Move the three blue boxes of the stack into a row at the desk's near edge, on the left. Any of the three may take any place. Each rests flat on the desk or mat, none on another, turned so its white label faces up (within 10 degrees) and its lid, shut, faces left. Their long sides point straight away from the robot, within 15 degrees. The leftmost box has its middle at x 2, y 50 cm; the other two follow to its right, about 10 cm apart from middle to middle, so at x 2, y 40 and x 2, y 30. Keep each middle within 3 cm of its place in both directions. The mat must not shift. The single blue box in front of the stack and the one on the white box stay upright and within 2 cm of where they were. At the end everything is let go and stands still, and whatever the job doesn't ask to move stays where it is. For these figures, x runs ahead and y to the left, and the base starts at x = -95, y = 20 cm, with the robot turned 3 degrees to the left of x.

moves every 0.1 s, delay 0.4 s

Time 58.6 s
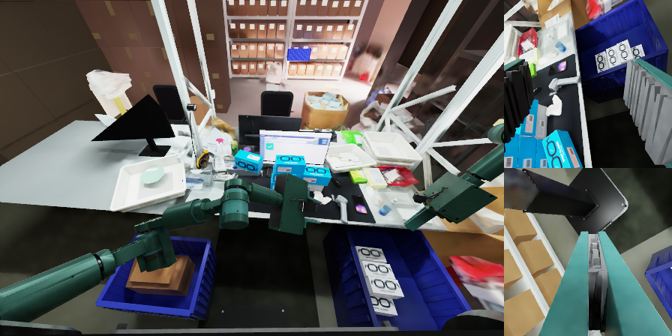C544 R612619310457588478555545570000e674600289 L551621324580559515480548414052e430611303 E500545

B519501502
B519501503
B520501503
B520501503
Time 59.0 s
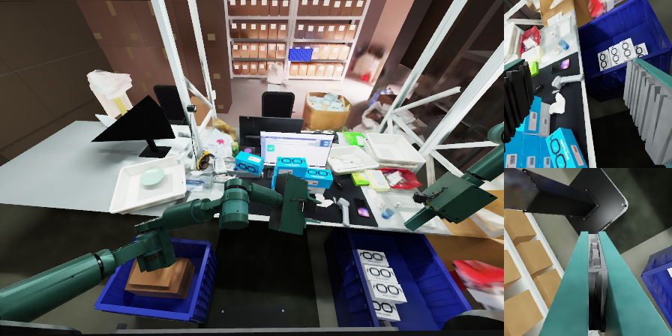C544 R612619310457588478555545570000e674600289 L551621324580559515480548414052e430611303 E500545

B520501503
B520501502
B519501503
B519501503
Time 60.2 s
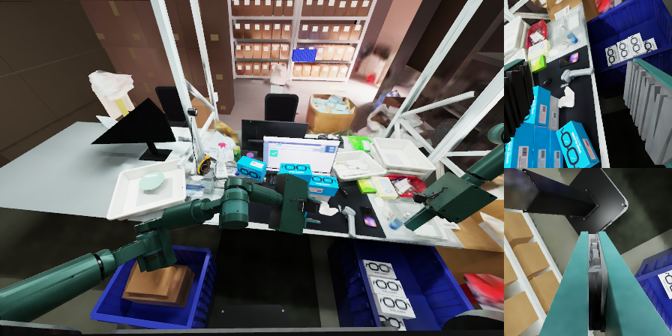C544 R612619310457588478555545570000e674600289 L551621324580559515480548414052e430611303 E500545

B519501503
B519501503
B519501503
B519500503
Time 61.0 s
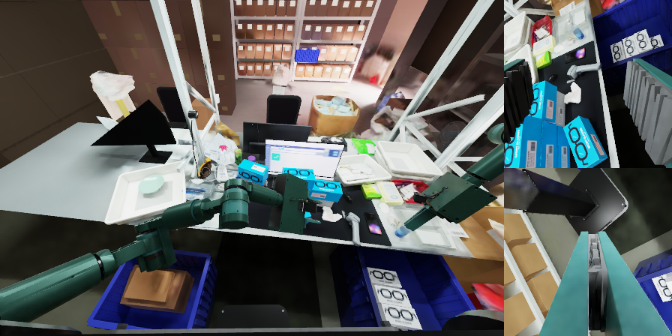C544 R612619310457588478555545570000e674600289 L551621324580559515480548414052e430611303 E500545

B519501503
B519501503
B519501503
B519501503
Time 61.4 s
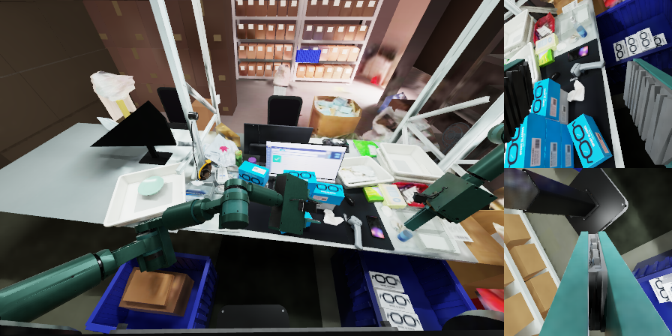C544 R612619310457588478555545570000e674600289 L551621324580559515480548414052e430611303 E500545

B519501502
B520501502
B520501503
B520501503
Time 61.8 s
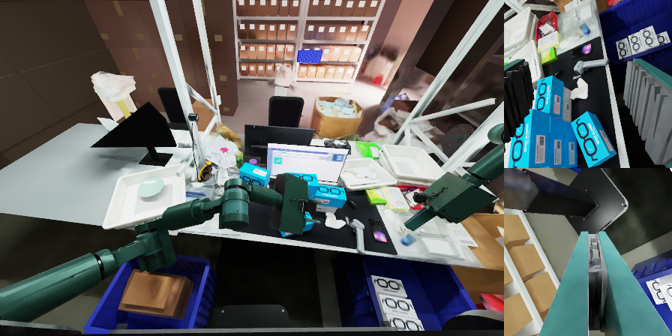C544 R612619310457588478555545570000e674600289 L551621324580559515480548414052e430611303 E500545

B520501503
B519501503
B519501503
B519501503
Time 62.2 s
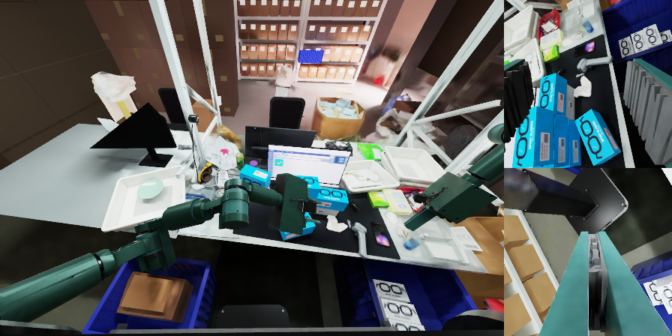C544 R612619310457588478555545570000e674600289 L551621324580559515480548414052e430611303 E500545

B519501503
B519501503
B520500502
B520500502
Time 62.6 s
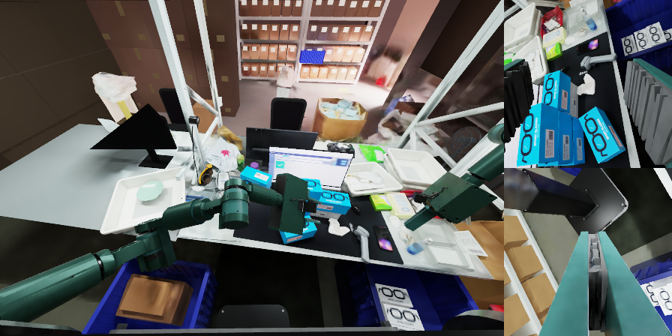C544 R612619310457588478555545570000e674600289 L551621324580559515480548414052e430611303 E500545

B520500503
B520501503
B519501503
B519501503
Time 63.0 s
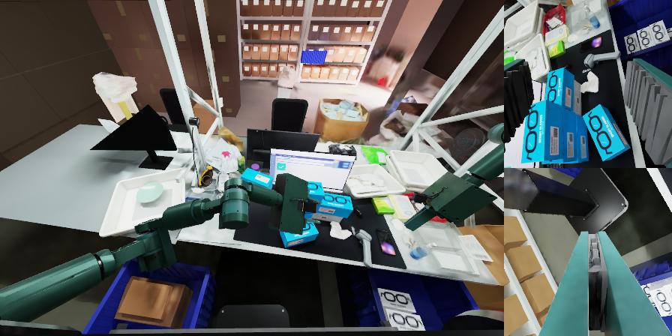C544 R612619310457588478555545570000e674600289 L551621324580559515480548414052e430611303 E500545

B519501503
B519501503
B520501503
B520501503
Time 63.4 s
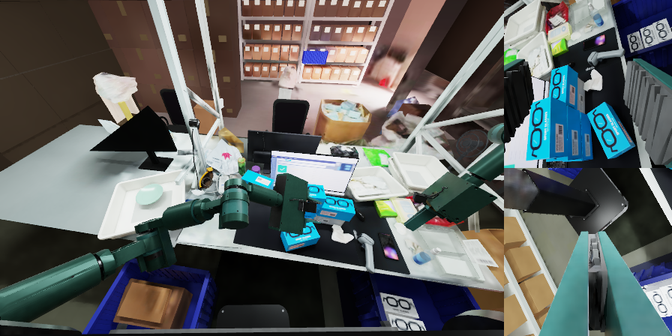C544 R612619310457588478555545570000e674600289 L551621324580559515480548414052e430611303 E500545

B520501503
B520501502
B519501503
B519501503
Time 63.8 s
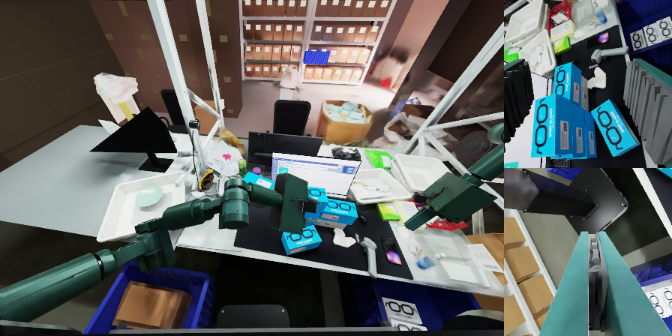C544 R612619310457588478555545570000e674600289 L551621324580559515480548414052e430611303 E500545

B519501503
B519501503
B520501503
B520501503
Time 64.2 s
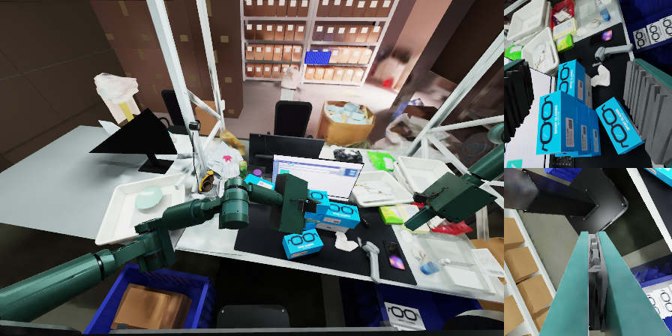C544 R612619310457588478555545570000e674600289 L551621324580559515480548414052e430611303 E500545

B520501503
B519501502
B519501503
B519501503
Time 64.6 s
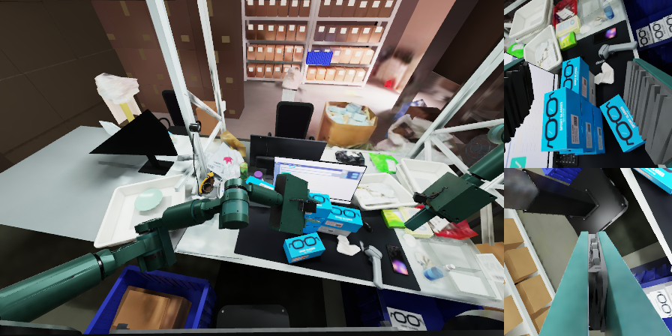C544 R612619310457588478555545570000e674600289 L551621324580559515480548414052e430611303 E500545

B519500503
B520500503
B520500503
B520501503
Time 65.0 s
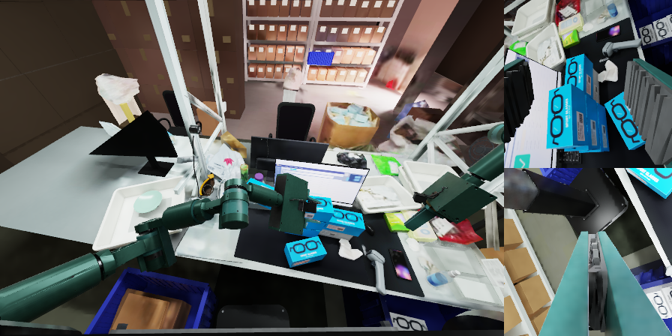C544 R612619310457588478555545570000e674600289 L551621324580559515480548414052e430611303 E500545

B520501502
B519501503
B519501503
B519501503
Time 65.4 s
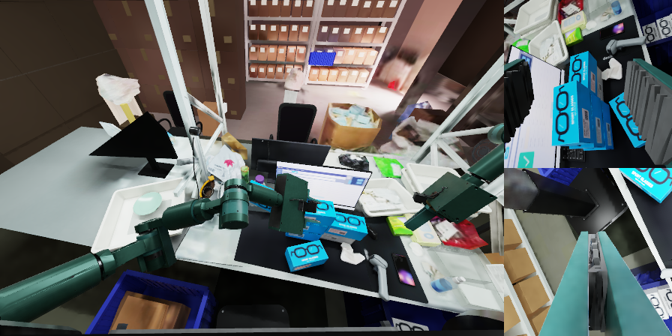C544 R612619310457588478555545570000e674600289 L551621324580559515480548414052e430611303 E500545

B519501503
B520501503
B520501503
B520501502
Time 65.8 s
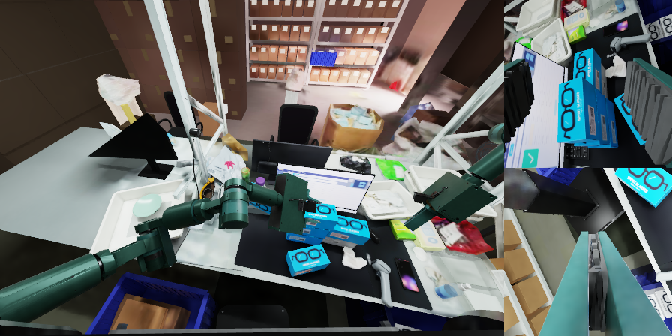C544 R612619310457588478555545570000e674600289 L551621324580559515480548414052e430611303 E500545

B520501503
B519501503
B519501503
B519501503
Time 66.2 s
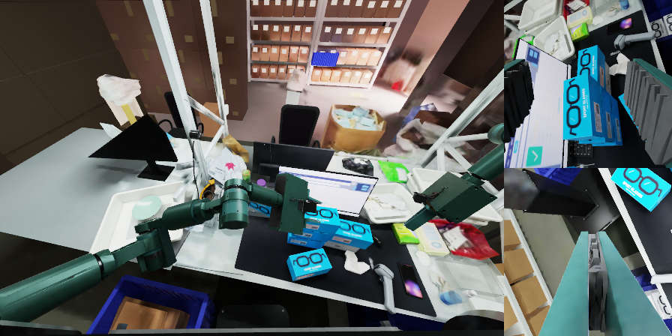C544 R612619310457588478555545570000e674600289 L551621324580559515480548414052e430611303 E500545

B519501503
B520500503
B520500503
B520500503
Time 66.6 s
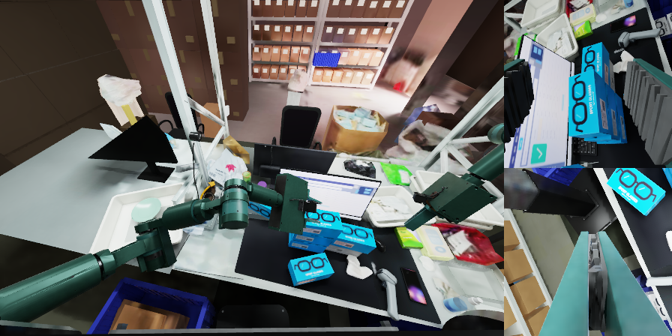C544 R612619310457588478555545570000e674600289 L551621324580559515480548414052e430611303 E500545

B520501503
B519501503
B519501503
B519501503
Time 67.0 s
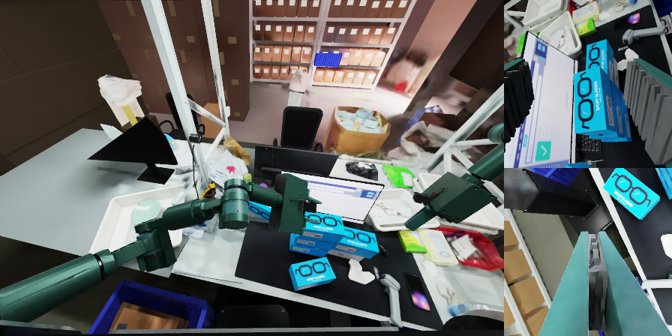C544 R612619310457588478555545570000e674600289 L551621324580559515480548414052e430611303 E500545

B519501502
B520501503
B520501503
B520501503
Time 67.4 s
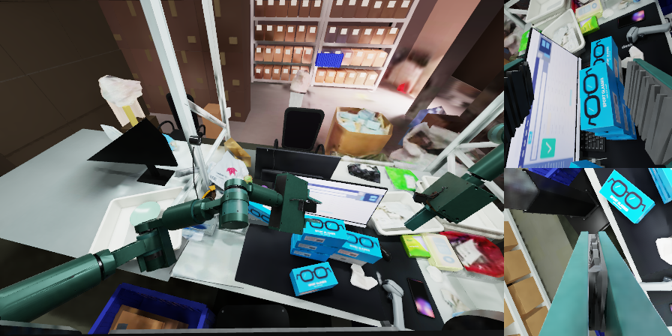C544 R612619310457588478555545570000e674600289 L551621324580559515480548414052e430611303 E500545

B520501503
B519501503
B519501503
B519501503
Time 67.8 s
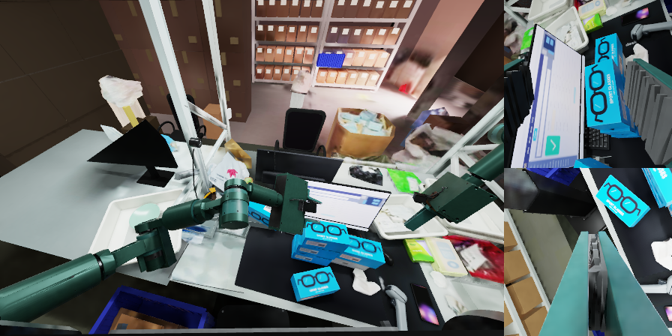C544 R612619310457588478555545570000e674600289 L551621324580559515480548414052e430611303 E500545

B519500503
B520500502
B520500502
B520501503
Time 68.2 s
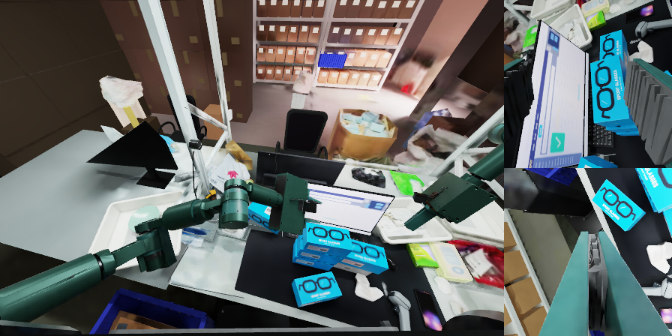C544 R612619310457588478555545570000e674600289 L551621324580559515480548414052e430611303 E500545

B520501503
B519501503
B519501503
B519501503
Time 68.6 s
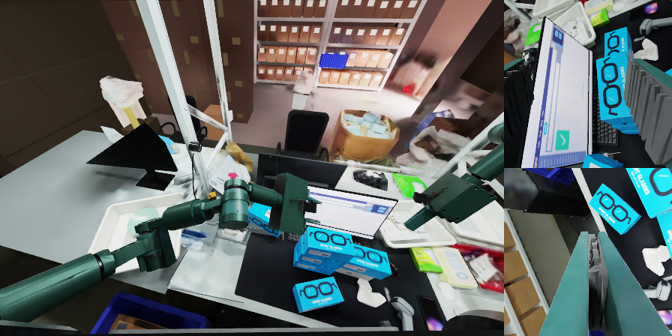C544 R612619310457588478555545570000e674600289 L551621324580559515480548414052e430611303 E500545

B519501503
B520501503
B520501503
B520501503
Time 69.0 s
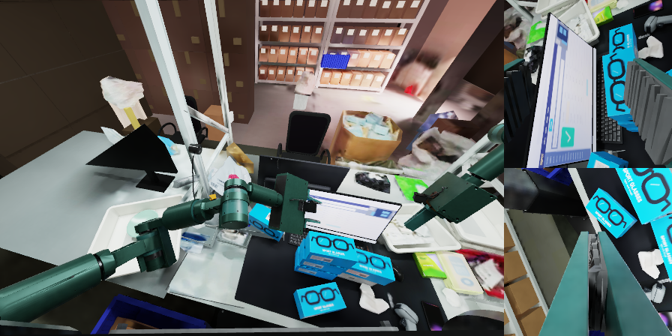C544 R612619310457588478555545570000e674600289 L551621324580559515480548414052e430611303 E500545

B520501503
B519501503
B519500502
B514500502
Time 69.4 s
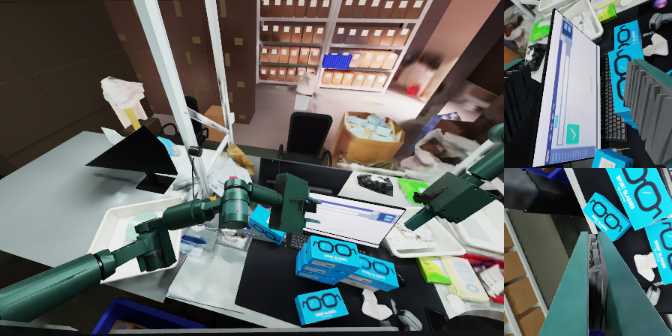C544 R612619310457588478555545570000e674600289 L551621324580559515480548414052e430611303 E500545

B510500501
B505501501
hold
hold
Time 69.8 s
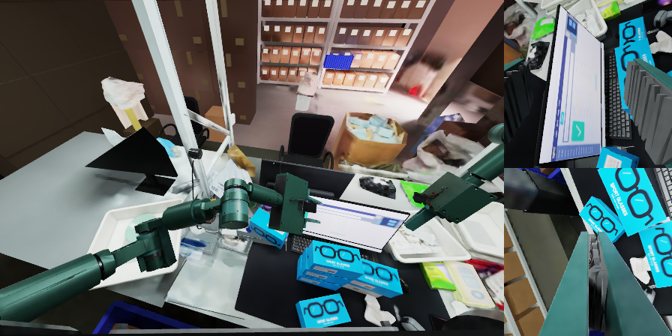C544 R612619310457588478555545570000e674600288 L551621324580559515480548414052e430611303 E500545

hold
hold
B496501500
B491501500
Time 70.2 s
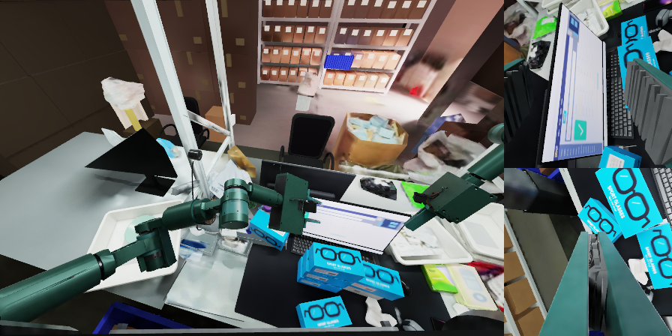C544 R612619310457588478555545570000e674600288 L551621324580559515480548414052e430611303 E500545

B487501500
B483502500
B481501500
B486501500
B490500500
B495499500
hold
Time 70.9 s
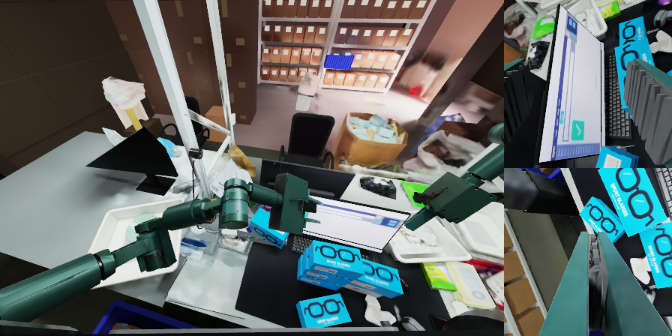C544 R612619310457588478555545570000e674600289 L551621324580559515480548414052e430611304 E500545

hold
hold
R500507500e500507500 L500506500e500506501
R500514500e500514500 L500514500e500513501
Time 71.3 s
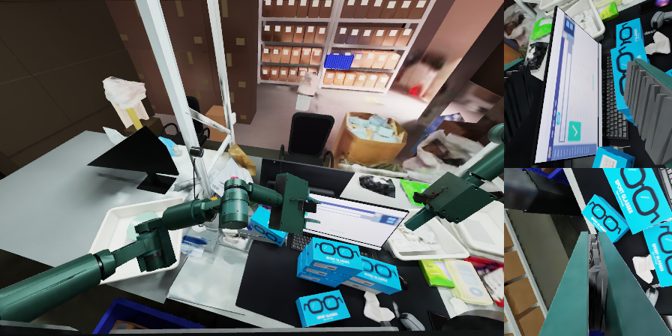C544 R612619310457588478555545570000e674601289 L551621324580559515480548414052e430612303 E500545

R499516500e501518502 L500517500e501518502
R500518500e502520502 L500519501e502520502
R500519500e501519500 L500518500e501519501
R500518500e502518502 L500517499e502519502
R500519500e502520502 L500519500e502521502
R500518500e501519501 L500518500e501520501
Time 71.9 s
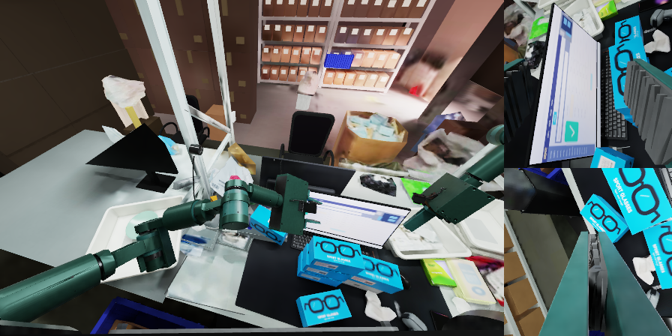C544 R612620311457588478556545570000e674601288 L551622324580559514480548414052e430611303 E500545

R500517500e502518503 L499517500e502520503
R500519500e503520503 L500518500e502521503
R500518500e502519502 L500518500e502520502
R500518500e501518501 L500518500e501519500
